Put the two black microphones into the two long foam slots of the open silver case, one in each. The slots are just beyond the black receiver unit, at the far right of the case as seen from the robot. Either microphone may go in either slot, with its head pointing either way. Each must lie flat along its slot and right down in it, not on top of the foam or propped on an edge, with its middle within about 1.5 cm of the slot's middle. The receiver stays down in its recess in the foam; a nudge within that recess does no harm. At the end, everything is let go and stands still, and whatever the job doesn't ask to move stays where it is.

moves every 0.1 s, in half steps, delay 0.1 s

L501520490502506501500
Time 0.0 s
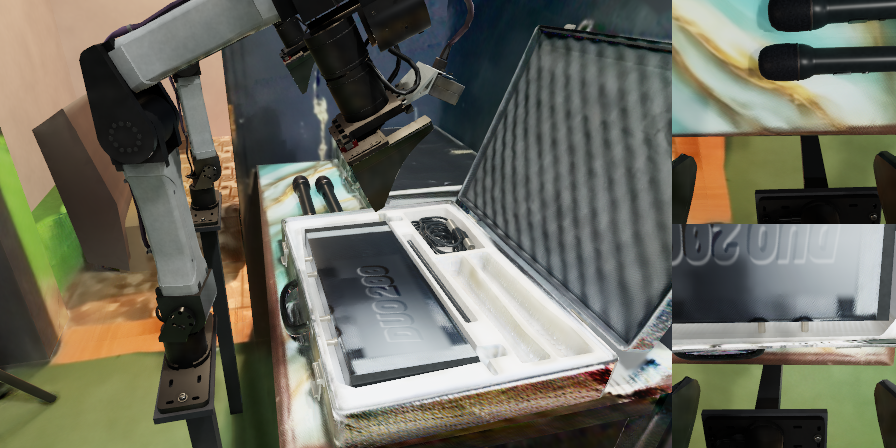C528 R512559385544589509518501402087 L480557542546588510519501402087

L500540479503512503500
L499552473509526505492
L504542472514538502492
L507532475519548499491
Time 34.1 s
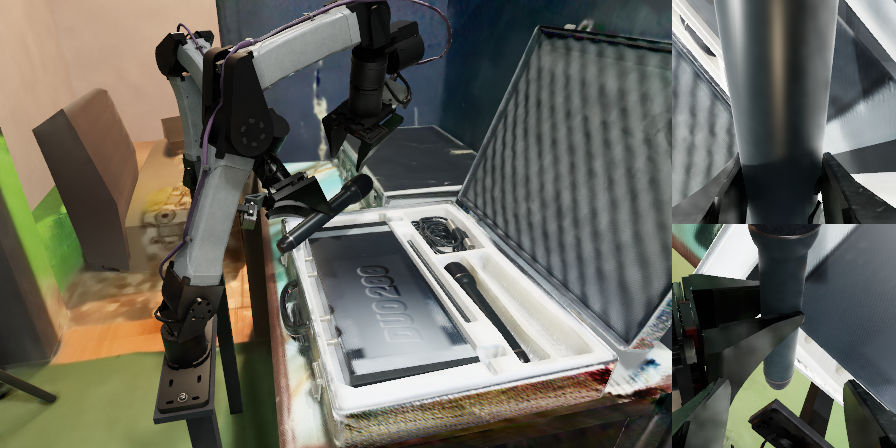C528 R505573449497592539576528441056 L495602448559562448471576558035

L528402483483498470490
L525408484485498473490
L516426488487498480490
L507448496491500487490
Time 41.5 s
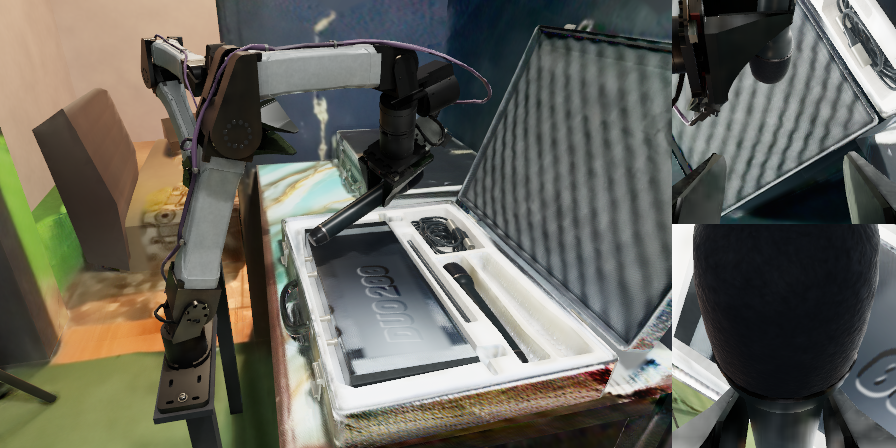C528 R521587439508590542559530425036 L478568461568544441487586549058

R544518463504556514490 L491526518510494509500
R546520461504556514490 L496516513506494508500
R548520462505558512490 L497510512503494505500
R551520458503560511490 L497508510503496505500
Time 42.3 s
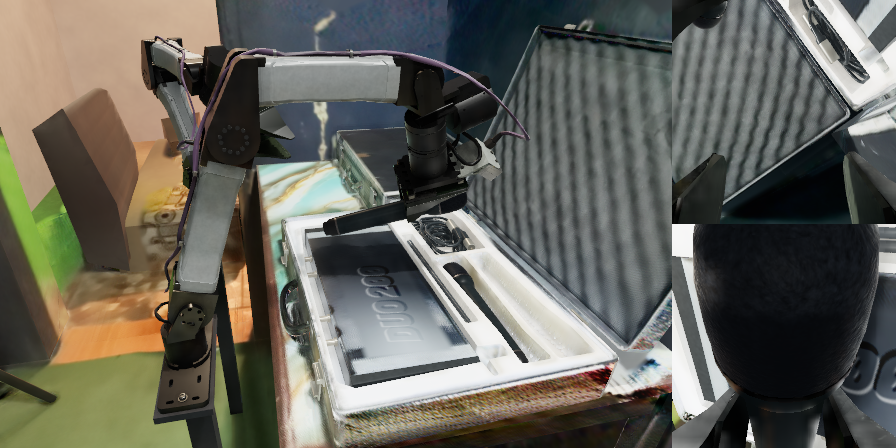C528 R533588426522589540511538408036 L476572464567550445481583553058

R556532456502560513490 L500496500
R559534454501560513490
R561530455501562511490
R563526454502562509490
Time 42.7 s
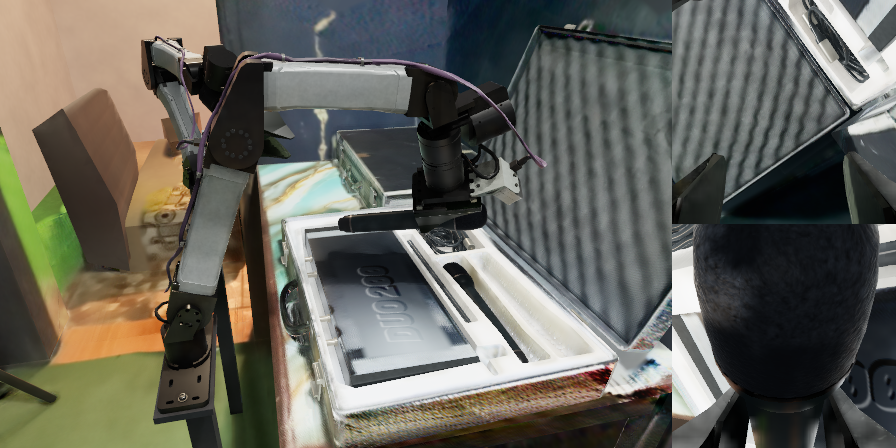C528 R540590420527590535484540410036 L476571464567550445481583553058

R566524452502562509490
R568522453502562507490
R570518451503562505490
R572512452503562503490
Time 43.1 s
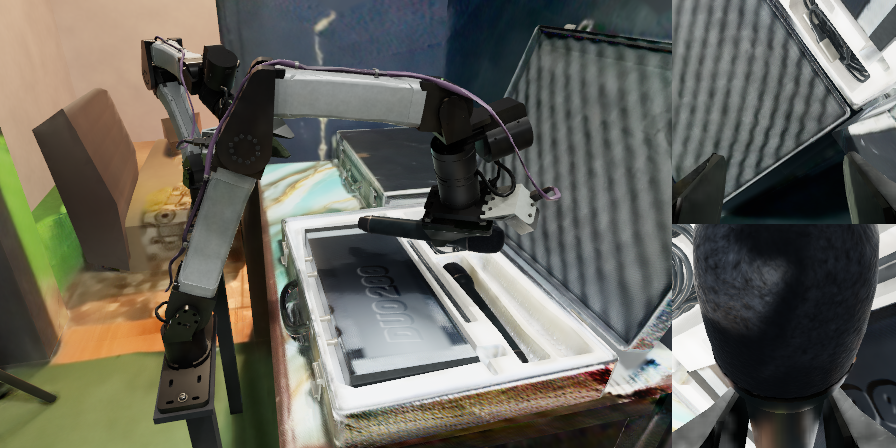C528 R546594414529591528458539418036 L476571464567550445481583553058

R574510452501562502490
R574512452501564502490
R574516452501564502490
R570518451501564504490
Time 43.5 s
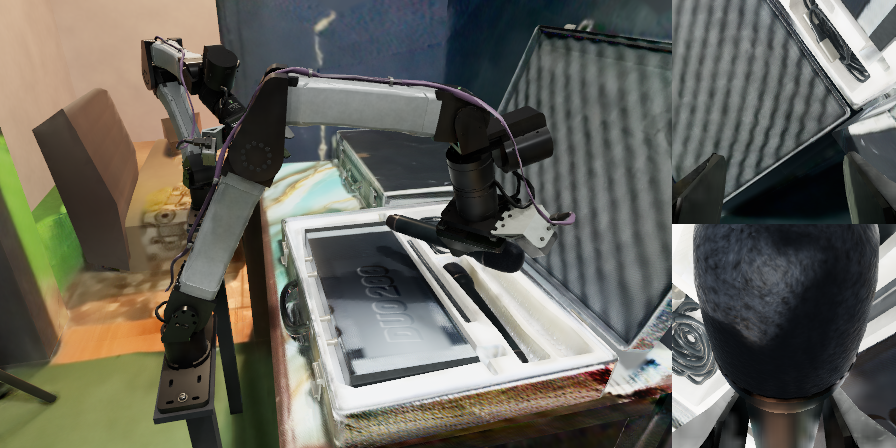C528 R553595408533592521436538433036 L476571464567550445481583553058

R573520448501564504490
R571520447501564504490
R567524446501560504490
R560526449500554506490
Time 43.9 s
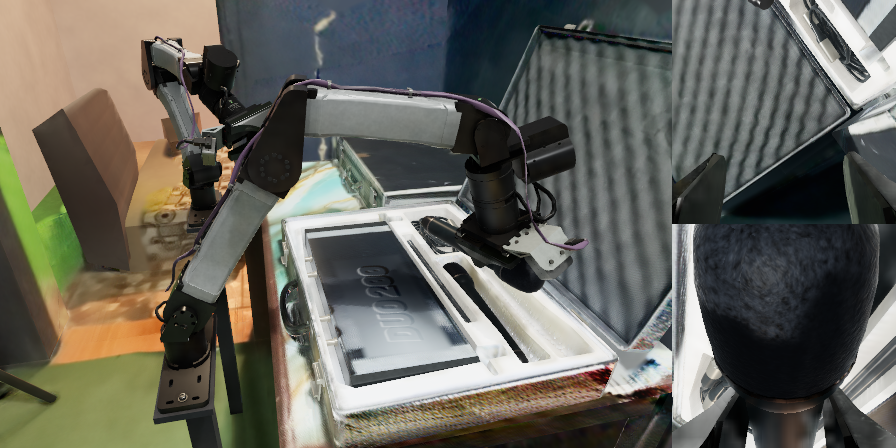C528 R563598403535593513420537454036 L476571464567550445481583553058

R553526453500546506490
R536522462498534506490
R524522467498526506490
R521522471496518505490
